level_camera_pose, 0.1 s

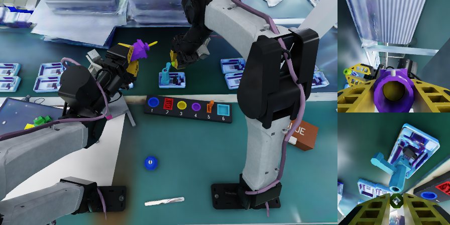R 27 483 416, -40 91 8, 39 25 -89, 15. L -103 369 346, 47 -1 88, -10 -99 4, 38. Camera 590, 0 91 41, 100 0 0
R507621354460591508539525411015 L474592336547499588490401504038

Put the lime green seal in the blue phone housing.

R510630353476597500532508406000 L474592336547499588490401505020
